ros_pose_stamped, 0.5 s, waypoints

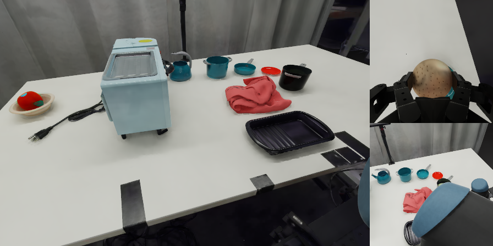R 331 -482 94, -15 -41 -90, -94 34 0, 58. Camera 147 380 416, 72 -29 -63, -40 -92 -4
pose: {position: {x: 0.3312, y: -0.4817, z: 0.0935}, orientation: {x: 0.562, y: -0.797, z: 0.127, w: 0.183}}
gripper: {position: 0.0584}

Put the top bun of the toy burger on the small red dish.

pose: {position: {x: 0.4587, y: -0.4606, z: 0.1659}, orientation: {x: 0.634, y: -0.740, z: 0.145, w: 0.171}}
gripper: {position: 0.0184}
